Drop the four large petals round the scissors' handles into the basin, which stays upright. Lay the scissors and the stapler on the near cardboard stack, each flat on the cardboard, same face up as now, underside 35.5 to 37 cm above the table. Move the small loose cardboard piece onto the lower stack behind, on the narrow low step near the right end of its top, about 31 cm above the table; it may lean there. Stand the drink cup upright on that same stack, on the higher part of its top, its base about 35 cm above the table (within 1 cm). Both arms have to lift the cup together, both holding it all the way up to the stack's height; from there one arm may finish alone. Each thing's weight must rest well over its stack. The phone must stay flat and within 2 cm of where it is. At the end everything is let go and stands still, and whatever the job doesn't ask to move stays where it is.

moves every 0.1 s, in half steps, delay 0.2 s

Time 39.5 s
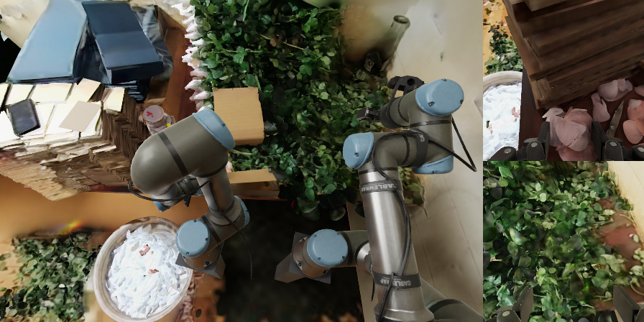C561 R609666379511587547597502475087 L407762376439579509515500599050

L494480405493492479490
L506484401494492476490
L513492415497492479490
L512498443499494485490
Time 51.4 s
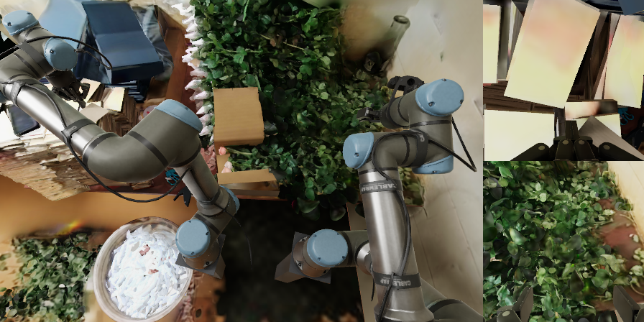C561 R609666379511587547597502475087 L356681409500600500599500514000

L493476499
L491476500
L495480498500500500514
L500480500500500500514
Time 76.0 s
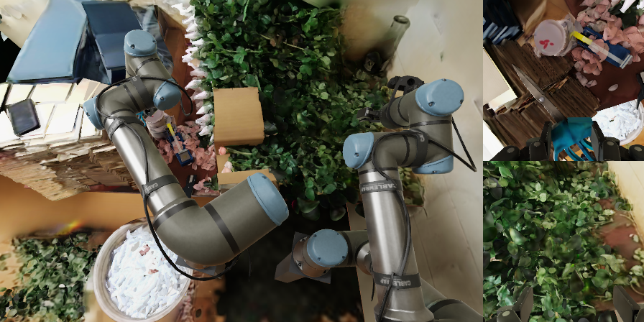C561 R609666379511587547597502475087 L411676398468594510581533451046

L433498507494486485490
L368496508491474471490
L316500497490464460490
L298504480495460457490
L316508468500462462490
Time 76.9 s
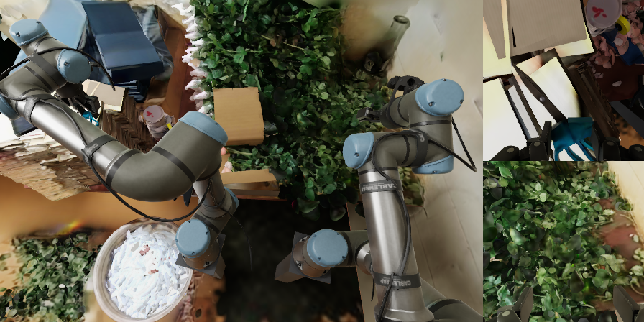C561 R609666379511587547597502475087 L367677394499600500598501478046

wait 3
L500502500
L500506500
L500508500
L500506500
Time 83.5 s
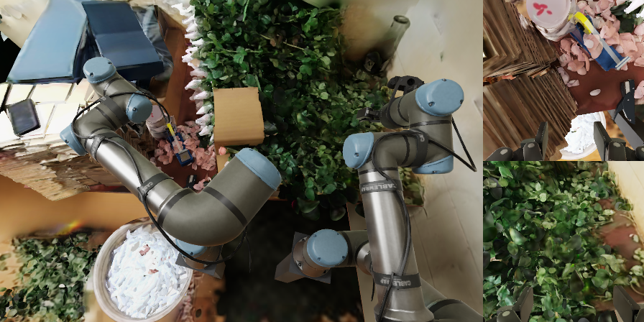C561 R609666379511587547597502475087 L402698387492599507596509474055

L604676453498496492500
L609668445496498493500
L608654439496498493500
L601634438497498495500
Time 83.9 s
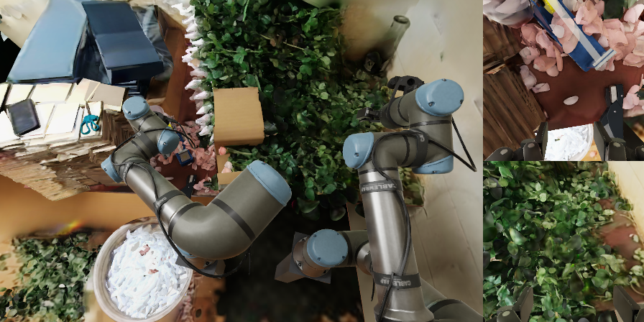C561 R609666379511587547597502475087 L420730380497600505597505476055

L587612442499496494500
L567582452
L543550470
L519520485
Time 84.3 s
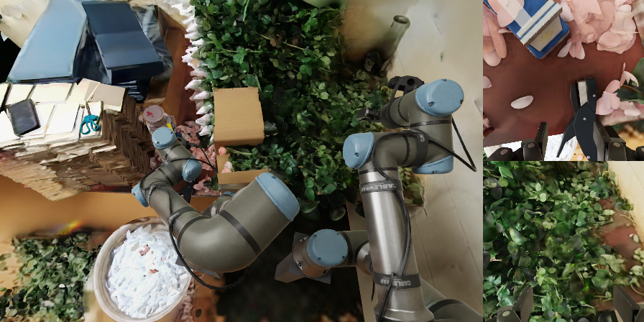C561 R609666379511587547597502475087 L437754369500600504597501478055

L505504497
hold
hold
hold
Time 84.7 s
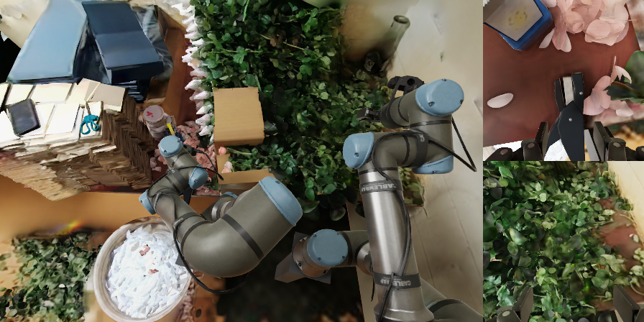C561 R609666379511587547597502475087 L441758366500600504598500478055

L500512500
L500524500
L502534499
L503534501
L503534501
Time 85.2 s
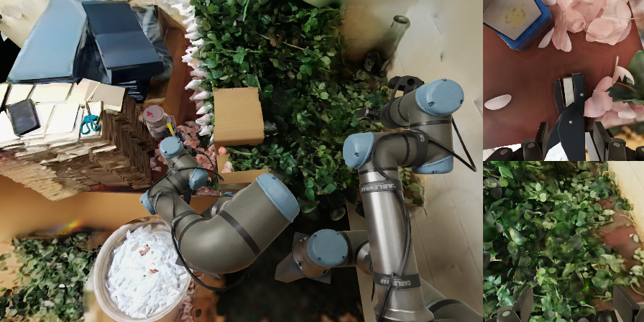C561 R609666379511587547597502475087 L441760366500600504598500478055

L501534502
L500532500
L502528499
L502520499
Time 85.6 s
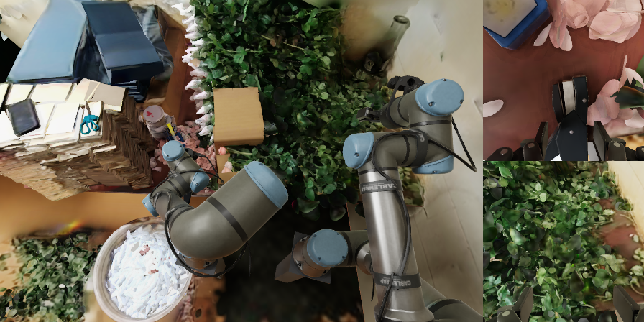C561 R609666379511587547597502475087 L441766366500600504598500478055

L502510499499498498464
L500504500499498498464
L500502500500498500465
L498500501500500500479
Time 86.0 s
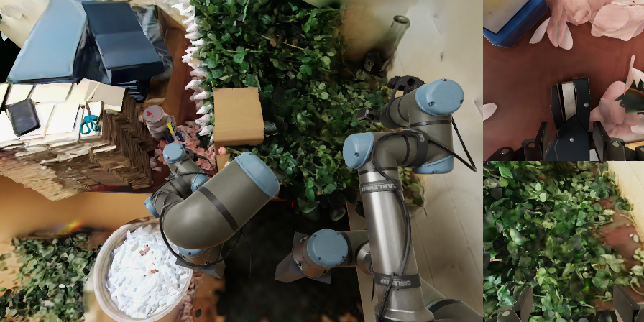C561 R609666379511587547597502475087 L442770366501600504598500478047

L500500500500500500479
L502500499500500500479
hold
hold
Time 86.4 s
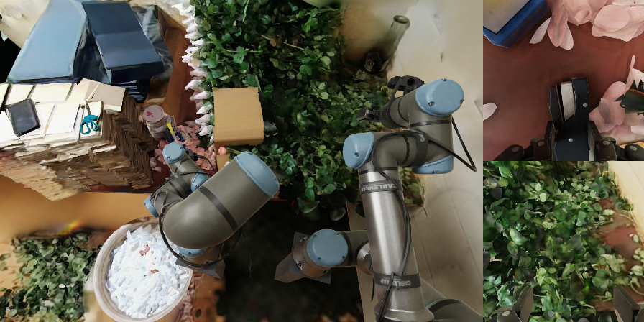C561 R609666379511587547597502475087 L441770366501600504598500479040

hold
hold
L500488500
L499476498
L498466501
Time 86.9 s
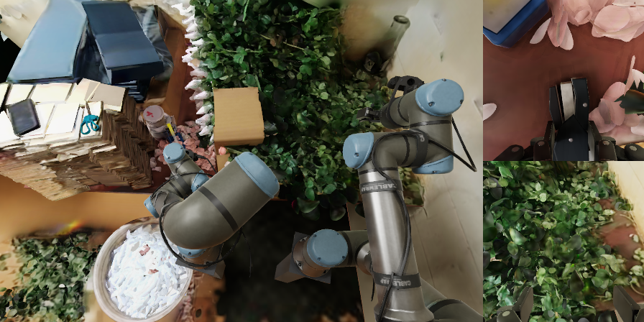C561 R609666379511587547597502475087 L442770366501600504598500479039

L498466501
L498466501
L497466499
L498474501
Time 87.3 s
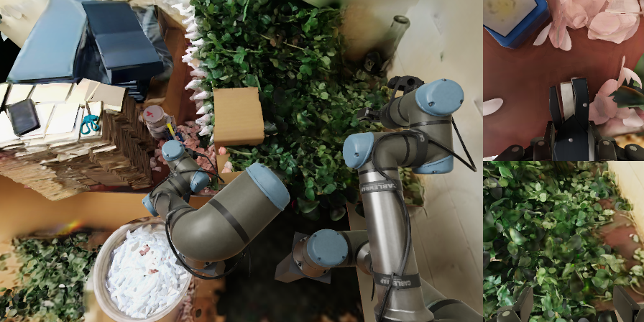C561 R609666379511587547597502475087 L442764366501600504598500479039

L498486501
L498496501
hold
hold
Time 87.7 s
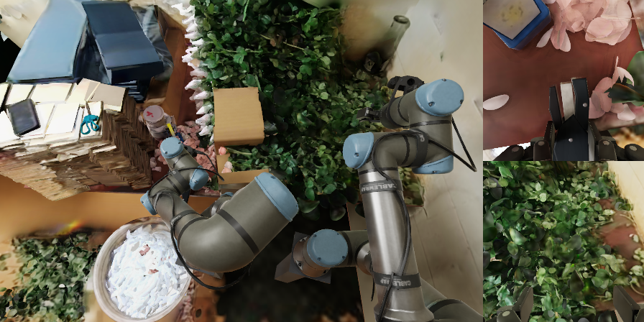C561 R609666379511587547597502475087 L442760366501600504598500479039

L489490506
L465462519501494502490
L430422538503486505490
L399378548506476511490
L378342548508470511490
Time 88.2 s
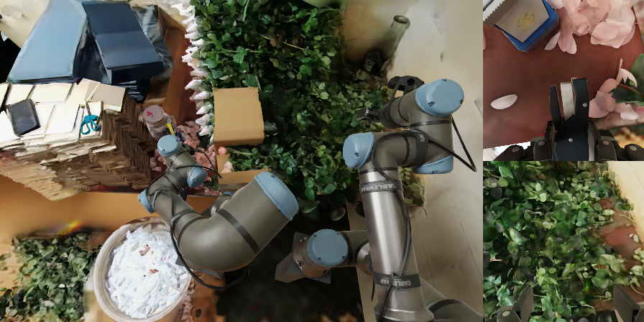C561 R609666379511587547597502475087 L438756368500600504598501481039

L368310538509466513490
L370288521509466513490
L383276502510466515490
L403278485510466515490
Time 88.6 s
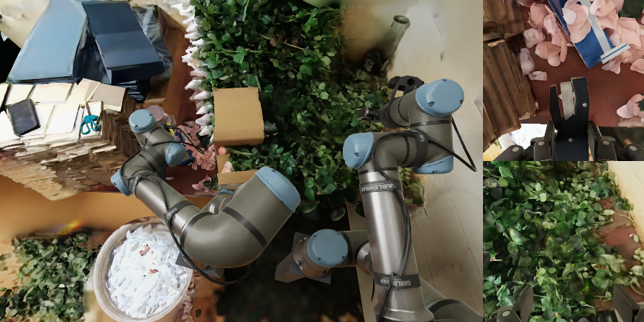C561 R609666379511587547597502475087 L416727376492599508600508500039

L424294473509468513490
L446322468507472512490
L467364468505478509490
L483414477503486505490
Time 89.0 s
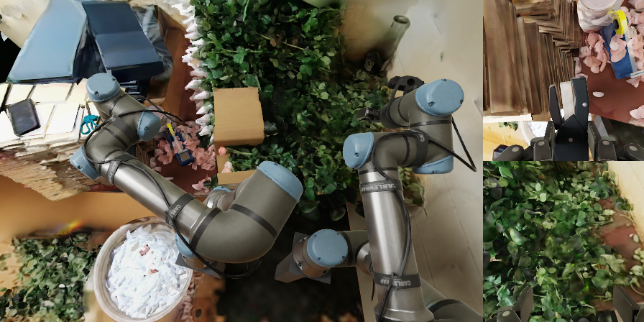C561 R609666379511587547597502475087 L399688373481598511596516521039

L493462488501494502490
L496490497
hold
hold
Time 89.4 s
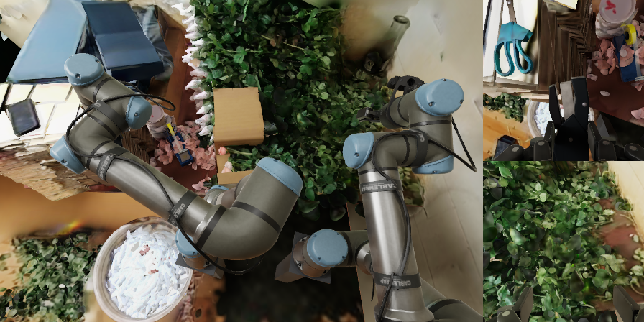C561 R609666379511587547597502475087 L396674370477597511594519529039

hold
L491494505
L469484519500500496490
L439470538498502492490
L405464556496504489490
L379466570493504488490
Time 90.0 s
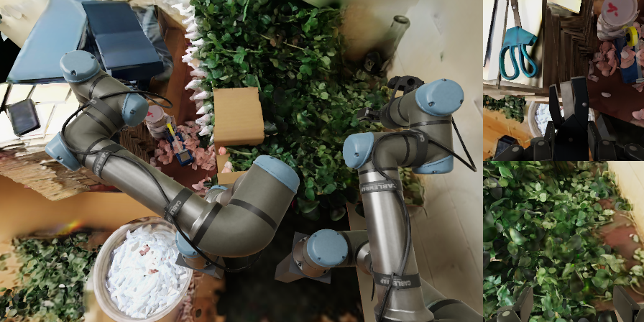C561 R609666379511587547597502475087 L393672372478597511594518529039

L359478579493504483490
L351494586492504481490
L352512583493506483490
L362528577494506485490
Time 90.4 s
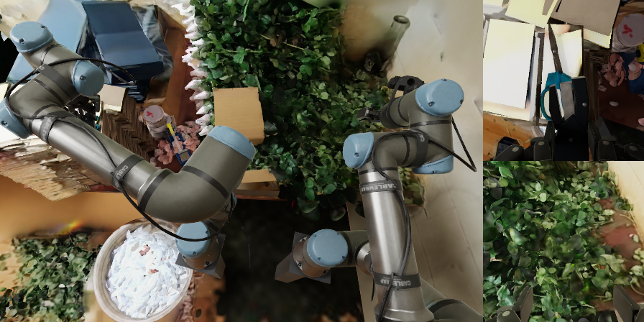C561 R609666379511587547597502475087 L371666384487599508596510526039

L381536565495504487490
L407536551496502489490
L442528532498502492490
L475514513
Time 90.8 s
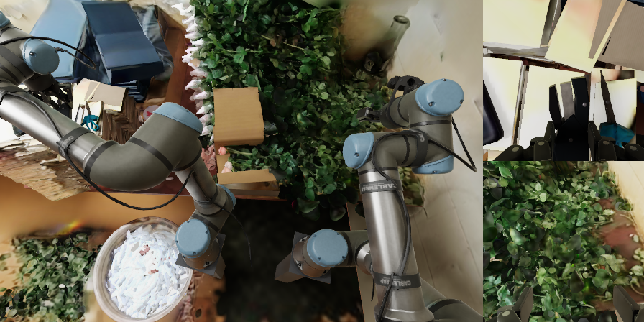C561 R609666379511587547597502475087 L347671398497600504597502523039

L495504503
hold
hold
hold
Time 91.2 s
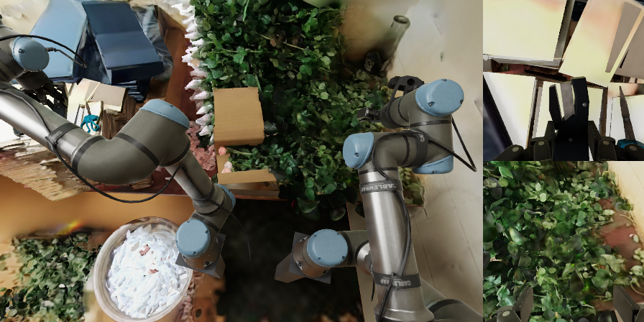C561 R609666379511587547597502475087 L341673401499600504598500522039

L500504500
L499506498
L499508498
L500506500
L500506500
L500504500
L502506499
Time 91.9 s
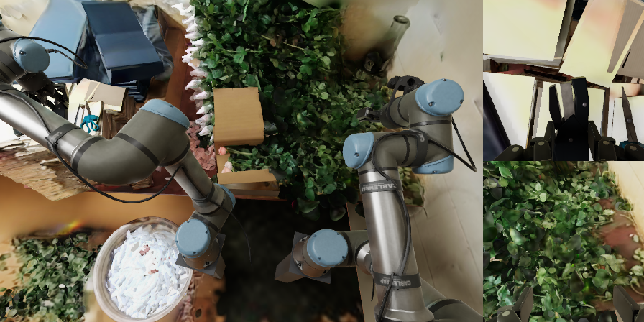C561 R609666379511587547597502475087 L341675401500600504598500522039

hold
L502504499
L500502500
L502504499
